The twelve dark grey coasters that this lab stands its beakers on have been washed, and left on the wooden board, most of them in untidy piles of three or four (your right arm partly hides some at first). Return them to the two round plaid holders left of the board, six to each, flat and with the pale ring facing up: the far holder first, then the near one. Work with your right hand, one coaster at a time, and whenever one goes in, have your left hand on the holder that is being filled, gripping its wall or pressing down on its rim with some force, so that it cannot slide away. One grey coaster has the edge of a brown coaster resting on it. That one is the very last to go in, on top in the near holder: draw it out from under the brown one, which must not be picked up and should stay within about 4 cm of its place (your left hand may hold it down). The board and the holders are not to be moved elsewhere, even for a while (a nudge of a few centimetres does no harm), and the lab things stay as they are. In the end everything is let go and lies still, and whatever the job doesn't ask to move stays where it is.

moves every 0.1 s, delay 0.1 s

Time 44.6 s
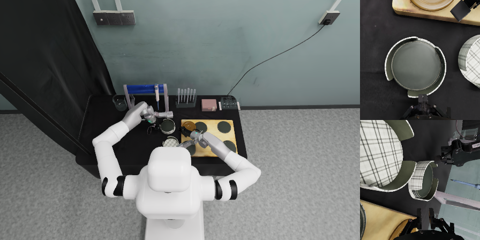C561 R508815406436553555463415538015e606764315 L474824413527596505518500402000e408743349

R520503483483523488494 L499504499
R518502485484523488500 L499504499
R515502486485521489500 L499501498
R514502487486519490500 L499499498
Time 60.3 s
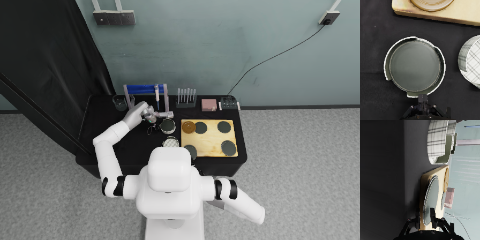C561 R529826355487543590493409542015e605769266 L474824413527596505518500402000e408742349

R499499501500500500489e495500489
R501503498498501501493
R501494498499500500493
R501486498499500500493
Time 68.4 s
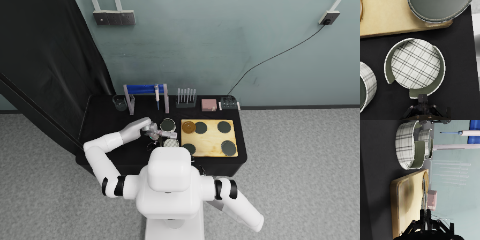C561 R525812361478529593494404528004e603768260 L481823380528596498492500400000e396744341

R480493515499471498497
R480495517499470497498
R480493517499470497498
R482495518499472497498
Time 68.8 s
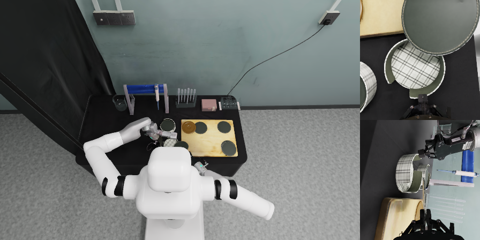C561 R515810365442531575482405526004e613761272 L481823380528596498492500400000e396744341

R483496518500474497498
R485500518499484496497
R486504518498494494497
R488502509498498497497
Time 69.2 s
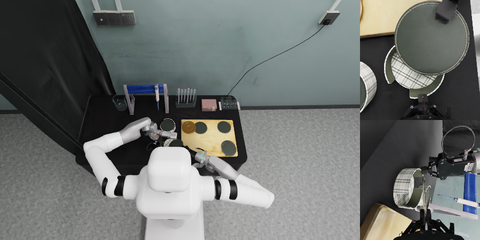C561 R509811371425538554469407522004e615761284 L481823380528596498492500400000e396744341

R494498504
hold
hold
hold
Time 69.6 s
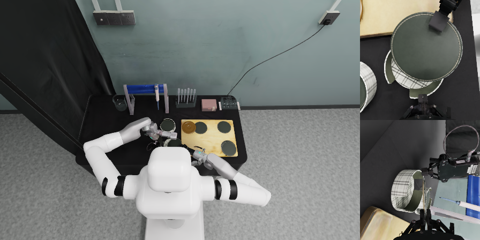C561 R507811373425539553468408523004e613765286 L481823380528596498492500400000e396744341

R495505502 L500503499
R491510505499499499497 L500505499
R488514508498500497497 L500505499
R487514511499500497497 L500506499
R487513510 L500505499
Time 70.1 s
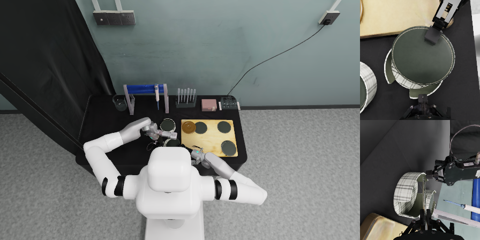C561 R504815375425542552465409524004e609768288 L481824380528596498492501400000e396744340

R489512509499500499497 L500505499
R492510506 L500505499
R494507504 L499505499
R497504502501500500514 L499505499
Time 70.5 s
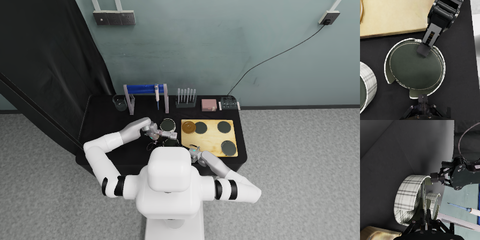C561 R500819378426544551464410525004e605773291 L481824380528596498492500400000e396744340

R498501501501500500512 L500505499
R500500500500500500510 L499505499
L499505499
R509500495 L499505499
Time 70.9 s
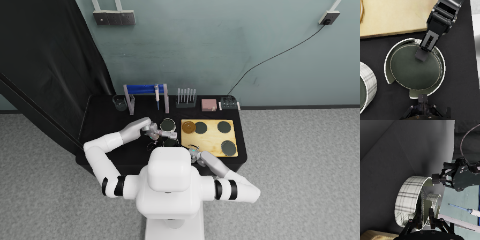C561 R499820378426544551464410525015e605773291 L481824380528596498492500400000e396744340

R517500489 L499505499
R525491485 L499505499
R529481483 L499505499
R544484495496507497500 L499505499
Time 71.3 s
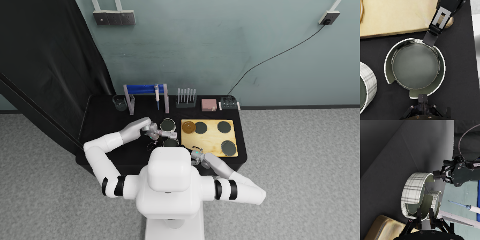C561 R506818374426543551464410525015e610767288 L481824380528596498492500400000e396744340

R557493506491514494500 L499505499
R563499513490516493500 L499505499
R562501514490516493500 L499505499
R563504515490517492495 L499505499
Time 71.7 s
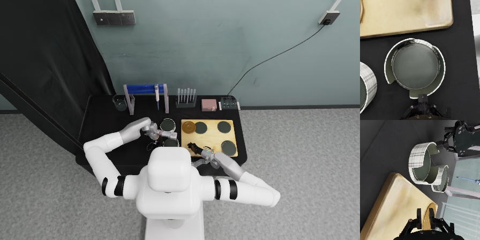C561 R528815376439554558466416543015e620752284 L481824380528596498492500400000e396744340

R562503515490517493495 L499505499
R562503515490516493495 L499505499
R563503516490516492500 L499505499
R564503517489517492500 L499505499
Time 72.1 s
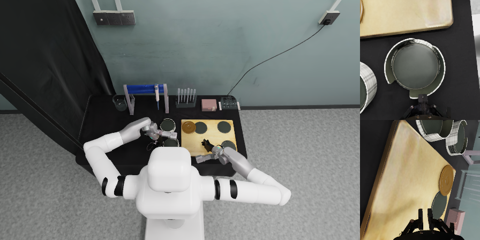C561 R553816381459568560471428563009e625740285 L481824380528596498492500400000e396744340

R564502517489517493500 L499505499
R564501518490517493500 L499505499
R564500519491517493500 L499505499
R559499518492516493500 L499503499
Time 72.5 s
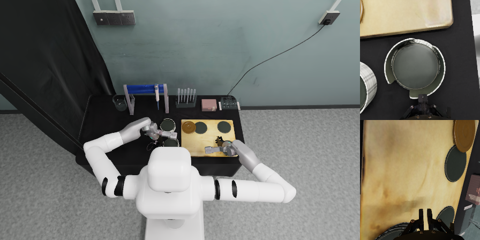C561 R576818386478580556481441578007e627733287 L481824380528596498492500400000e396744340

R555499518492515494500 L499500499
R540499514494511496493
R528498511497508498493
R513499506499504499500
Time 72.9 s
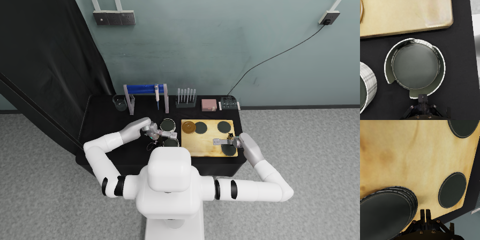C561 R597819391495588548493452587003e626737288 L481824380528596498492500400000e396744340

R505500502
R500500500
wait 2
R496506503
R493511507
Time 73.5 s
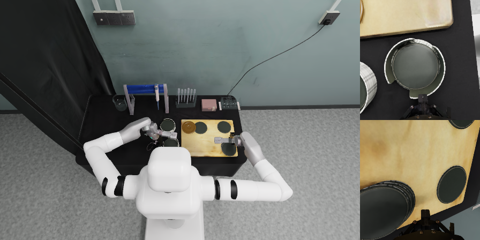C561 R600819392498588547495453588000e626739289 L481823380528596498492500400000e396744340

R491514508
R492514508
R495511503
R498508499
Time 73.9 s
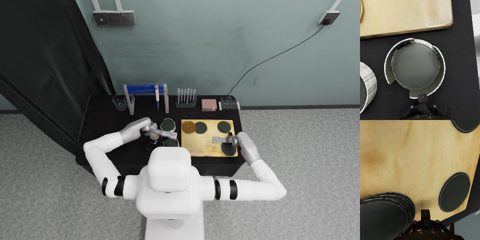C561 R598824395498588547495453588000e623745290 L481823380528596498492500400000e396744340

R501504493
R501503487
R502500485
R502500485
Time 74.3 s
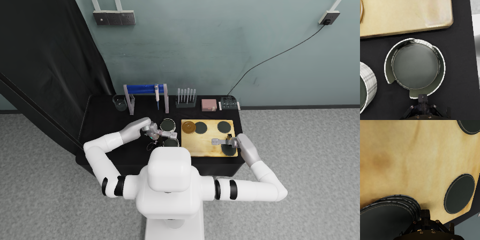C561 R597826392497588547496452588000e624744289 L481823380528596498492500400000e396744340

R502499489
R501498492
R501498490
R501499486
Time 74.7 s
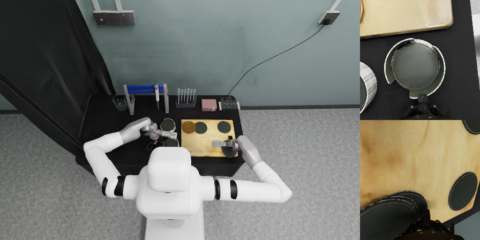C561 R598825388497588547496452588000e626739287 L481823380528596498492500400000e396744340

R501497488
R501494492
R500494508
R500497521
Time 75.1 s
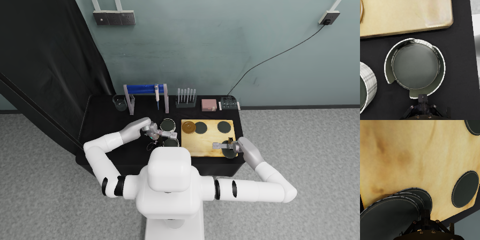C561 R598823385498588547495453588000e627734287 L481823380528596498492500400000e396744340

R497500529
R497502530
R498501519
R498499508
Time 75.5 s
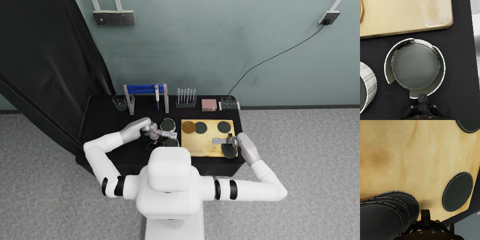C561 R598824394498588547495453588000e624745290 L481823380528596498492500400000e396744340

R500499502
hold
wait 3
R500504500
R500507501
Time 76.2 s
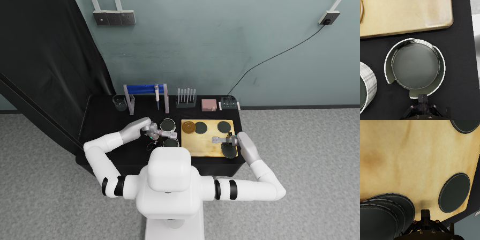C561 R598824395498588547496453588000e623747291 L481823380528596498492500400000e396744340

R499508501
R499506500
R500503497
R501501494
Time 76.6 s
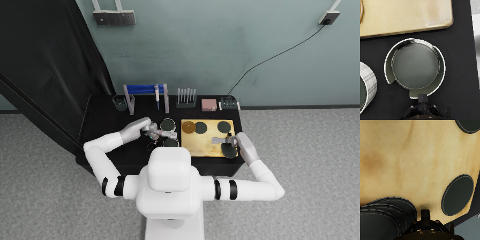C561 R597827395497588547496453588000e622748291 L481823380528596498492500400000e396744340

R501500492
R501500491
R501501489
R502501488
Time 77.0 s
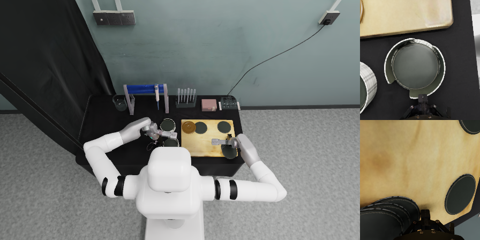C561 R597827393497588548495452588000e623746289 L481823380528596498492500400000e396744340

R502502486
R502502485
R502503486
R502502487
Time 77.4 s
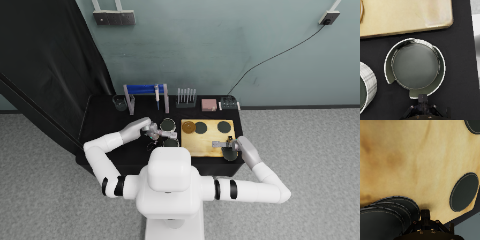C561 R598826388497588548496452587000e625740287 L481823380528596498492500400000e396744340

R501502489
R501502490
R501498495
R500495499
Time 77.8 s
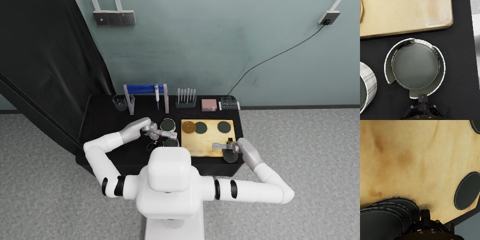C561 R598826385497588548495452588000e626736286 L481823380528596498492501400000e396744340

R500488500
R500481500
R502486500
R501495500
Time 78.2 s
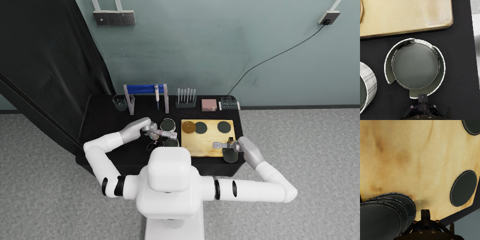C561 R598822385497588547496453588000e627731287 L481823380528596498492501400000e396744340

hold
hold
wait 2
R501499490505500500514
R502497480509500501506
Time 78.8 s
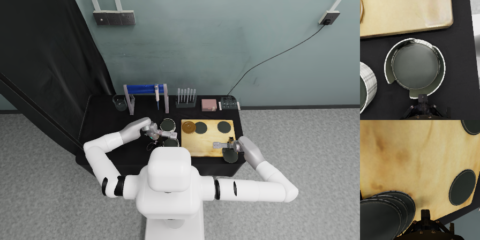C561 R598821385497588547495453588000e627730287 L481823380528596498492501400000e396744340

R506501457513499498507
R508502443517499498500
R507499434521500501509e494475500
R507497431524501502507
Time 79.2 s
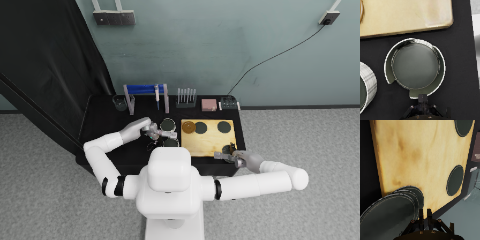C561 R598819375497575566496434575007e626703295 L481823380528596498492501400000e396744340

R506499433522501502510
R505502437519501502506
R505505453512501501506
R505504469508501500500
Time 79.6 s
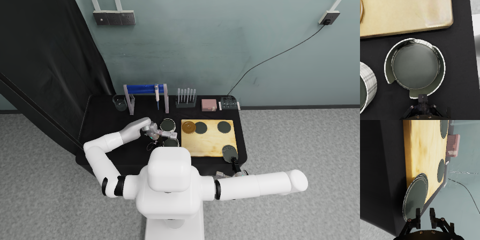C561 R599815351495547588498412547019e627709292 L481823380528596498492501400000e396744340

R503502485504500500500
R501503493
hold
hold
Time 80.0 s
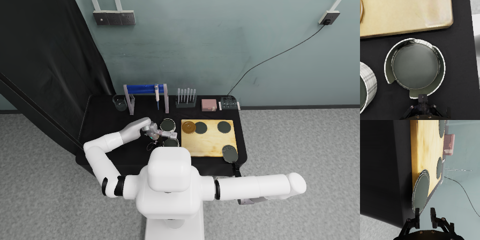C561 R600816345496542591498409542021e628713291 L481823380528596498492501400000e396744340

hold
R501511501
R501520503
R500519505
R500513507
R500507510
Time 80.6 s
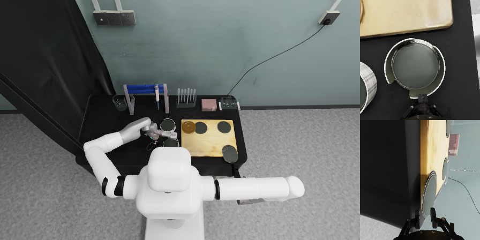C561 R600823346495543590498410543021e628719288 L481823380528596498492501400000e396744340

R500503512
R499501512
R500501512
R500500508500500500479
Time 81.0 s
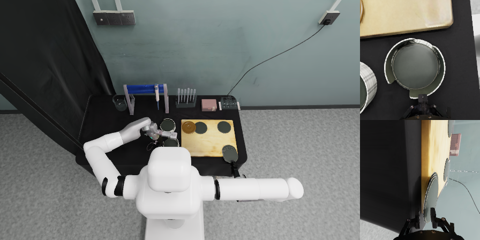C561 R600824350496543590498410543021e628721288 L481823380528596498492501400000e396744340

R500499504500500500479
R500499501500500500488
R500499500500500500494
R500491500500500500494
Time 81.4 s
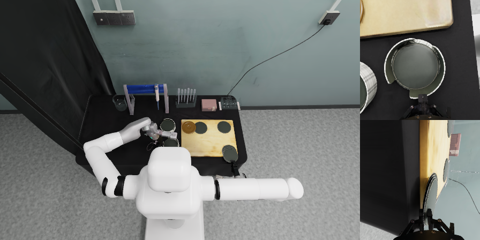C561 R600824351495542590498409542007e628721288 L481823380528596498492501400000e396744340

R500482500500500500494
R499470502509500501494
R497462502518499501495
R473475504512492501500
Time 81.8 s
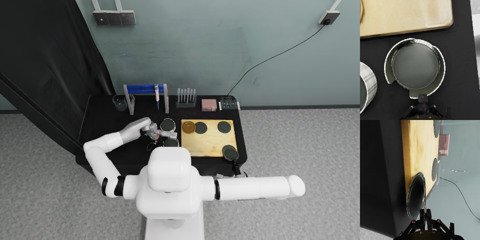C561 R600816352495537593498407537004e628717289 L481823380528596498492501400000e396744340

R451488508505486500500
R439492513502484500500
R437495514500483500498
R436496515499482500497
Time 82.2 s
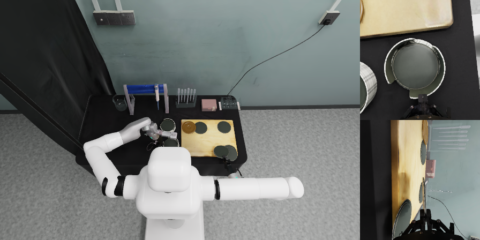C561 R580810356476528593492404526004e628720288 L481823380528596498492501400000e396744340

R436496515499482499497
R436494515500483500498
R435494516500483501497
R435494516500482500497
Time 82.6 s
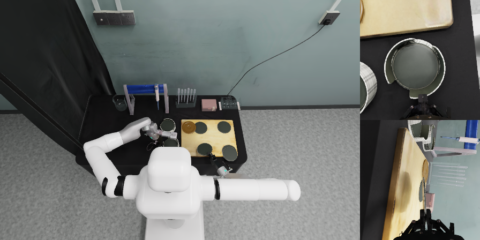C561 R554810361453531583483405526004e628726287 L481823380528596498492501400000e396744340

R435493516500482500497
R436493517500483500497
R436493517500483500498
R440493517500484500498
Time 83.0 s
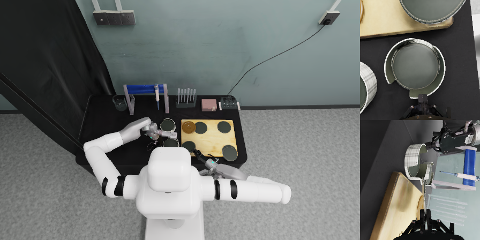C561 R527810366433534566475406524004e625741286 L481823380528596498492501400000e396744340

R443494517500485500497
R459498516498491497497
R474502515497497495498
R487501508498499497498
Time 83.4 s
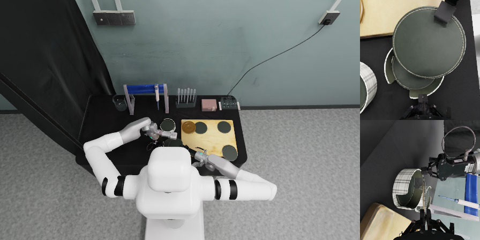C561 R508810372425539553468408523004e618756292 L481823380528596498492501400000e396744340

R494499503
hold
hold
hold
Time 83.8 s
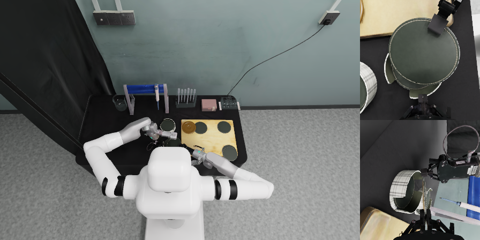C561 R506810373425541552466409523004e617759294 L481823380528596498492501400000e396744340

R497505502 L499503499
R494510504 L499504499
R491514506 L499505499
R489516507 L499506499
R490514506 L499505499
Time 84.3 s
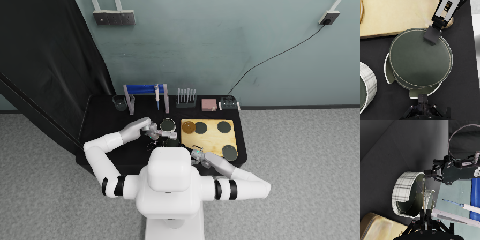C561 R504814375425541552466409523004e614762295 L481824380528596498492501400000e396744340

R492511505 L499505499
R494508505 L499505499
R495507504 L499505499
R497504502501500500514 L499505499
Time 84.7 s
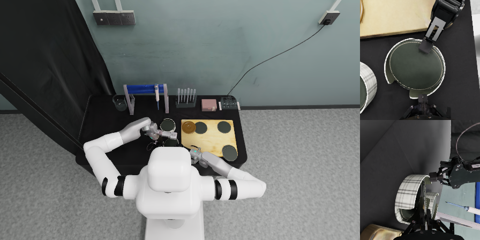C561 R501819377425541552466409524004e610766297 L481824380528596498492501400000e396744340

R499501500500500500513 L499505499
R500500500500500500510 L499505499
R501499500 L499505499
R509499495 L499505499
